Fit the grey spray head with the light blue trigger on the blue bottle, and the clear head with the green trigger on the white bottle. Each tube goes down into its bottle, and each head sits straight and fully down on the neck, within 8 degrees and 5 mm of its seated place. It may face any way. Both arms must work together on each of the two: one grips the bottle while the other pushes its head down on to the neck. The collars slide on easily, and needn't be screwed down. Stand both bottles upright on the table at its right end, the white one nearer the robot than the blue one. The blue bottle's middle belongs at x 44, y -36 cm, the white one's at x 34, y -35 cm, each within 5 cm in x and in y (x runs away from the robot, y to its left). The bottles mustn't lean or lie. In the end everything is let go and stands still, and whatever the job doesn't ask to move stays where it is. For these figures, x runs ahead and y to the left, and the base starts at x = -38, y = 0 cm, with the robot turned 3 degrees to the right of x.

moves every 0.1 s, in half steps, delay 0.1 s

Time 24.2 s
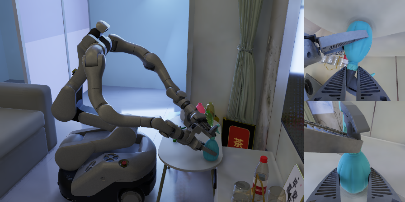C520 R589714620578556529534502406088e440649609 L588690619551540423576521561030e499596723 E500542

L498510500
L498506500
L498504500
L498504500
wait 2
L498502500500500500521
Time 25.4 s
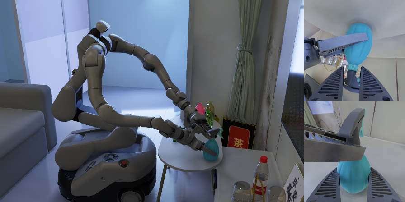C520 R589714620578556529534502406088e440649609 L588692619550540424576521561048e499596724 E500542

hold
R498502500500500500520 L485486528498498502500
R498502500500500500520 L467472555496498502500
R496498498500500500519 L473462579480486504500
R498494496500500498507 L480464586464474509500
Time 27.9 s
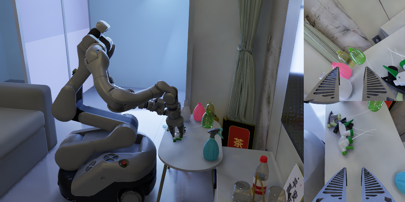C520 R538706653510595530598496479041e460626585 L547694731591534523503552415081e412647771 E500542

R501486564482466508495 L454520581442478509516
R505488562484468506500 L459520577446484505512e398464516
R505494548492476502500e563462529 L463518573450488503516e406460516
R509498536496484500500e544464515 L465520569452490503512
R516494516498494498500 L477516554464494501512
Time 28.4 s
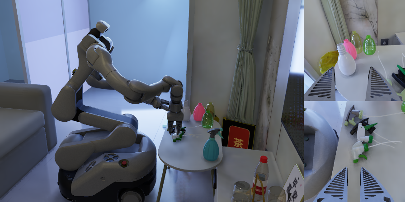C520 R536708663499598520600501499037e475621592 L540697750587546518513512402103e394641774 E500542

R512494514 L487514540474494500507
R502498508 L496512522486496500500
R498498506e512478492 L502508508494500500500
R498496506e512478492 L504506502
R512486504 L502502502
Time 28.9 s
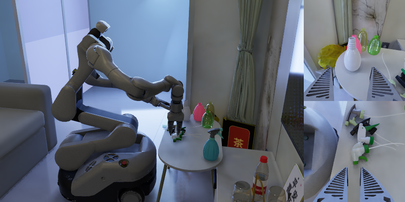C520 R537709664499598520600501499037e478618593 L539700756587548514516501401109e388637776 E500542

R506490506
R502494506
R500498504
R500498504
R500498502
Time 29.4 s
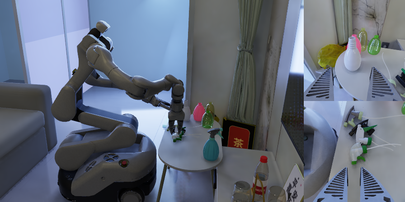C520 R537708664500598520600500500037e478617593 L539700756587548514516500401109e388638776 E500542

hold
hold
hold
R500522506 L528514506
R500546512 L556528509
R492560514500502502500 L570530511
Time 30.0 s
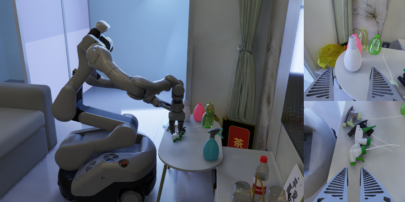C520 R538713666500598521600500499037e478619595 L545704758587548514516501401109e394640776 E500542

R492562514 L570532507
R492552510 L566530505
R494542506 L562526505
R496528502 L556522503
R496520500 L552522503
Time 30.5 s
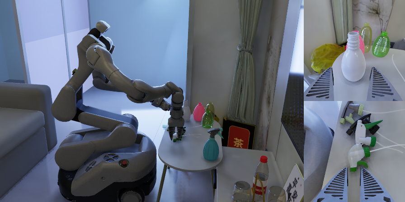C520 R538722668500598521600501499037e477623598 L559711760587548514516500401109e406645774 E500542

R498512498 L542516501
R498508496e504494496 L534512501
R500506496e504492496 L522508498e518508488
R504500496 L512504496e510506488
R500500496500500500463 L504502498500498500460
